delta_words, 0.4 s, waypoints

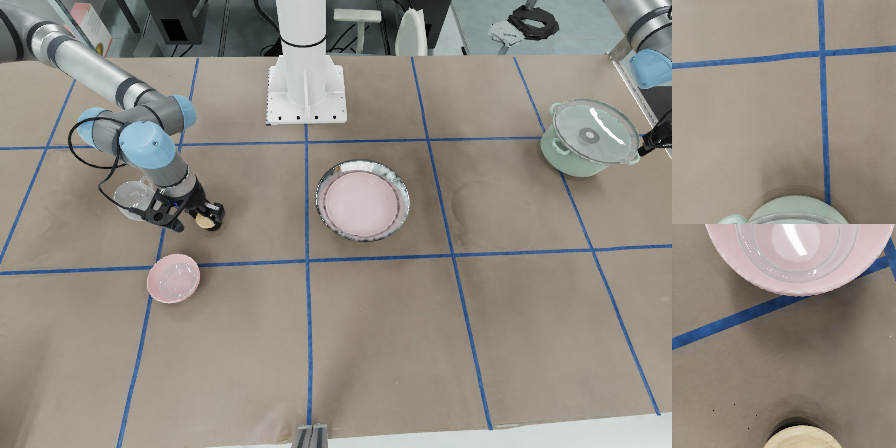R -317 754 355, 0 100 0, -95 0 30, 61. L 784 573 458, 9 99 6, -100 9 0, 87. Camera 807, 3 91 41, 100 -3 0

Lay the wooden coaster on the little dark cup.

R right 1 down 6 tipaway 0 close 40 L close 1
